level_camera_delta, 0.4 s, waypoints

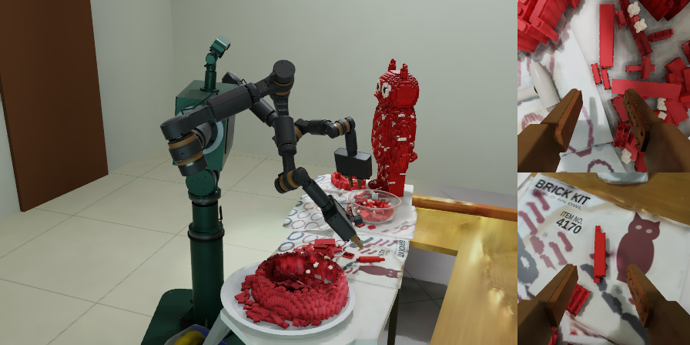R 300 742 1426, 64 76 2, 3 -1 -100, 36. L 381 759 1925, 18 96 21, 77 0 -64, 30. Base. Camera 816, 0 34 94, 100 0 0

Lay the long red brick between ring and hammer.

R500500500500500500499 L520496521507500495499 B500500500
